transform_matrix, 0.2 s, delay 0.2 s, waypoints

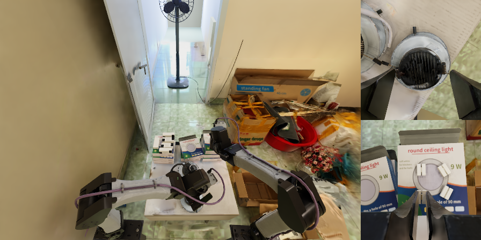R 409 -149 153, 83 2 -56, 1 -100 -1, 11. L 144 -35 88, 24 -45 -86, -87 -49 1, 85. Camera -77 23 837, 69 3 -72, 4 -100 0
right matrix: 0.563 0.011 0.826 0.409 -0.004 -1.000 0.016 -0.149 0.826 -0.013 -0.563 0.153; gripper: 0.011
left matrix: 0.422 -0.874 0.243 0.144 -0.750 -0.487 -0.448 -0.035 0.510 0.006 -0.860 0.088; gripper: 0.085

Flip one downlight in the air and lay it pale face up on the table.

right matrix: 0.530 0.049 0.846 0.414 -0.004 -0.998 0.060 -0.143 0.848 -0.035 -0.529 0.143; gripper: 0.000
left matrix: 0.425 -0.865 0.267 0.149 -0.740 -0.502 -0.448 -0.035 0.521 -0.007 -0.853 0.073; gripper: 0.086
